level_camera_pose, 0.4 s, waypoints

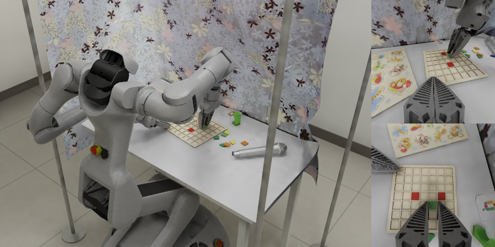R 88 1209 1759, -14 98 16, 73 0 69, 28. L -86 1215 1760, 67 61 42, 53 0 -85, 0. Camera 1234, 0 56 83, 100 0 0
R522802690486598516573500569028 L479804690567561542553500415000

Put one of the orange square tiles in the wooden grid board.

R524800689486598516573500569027
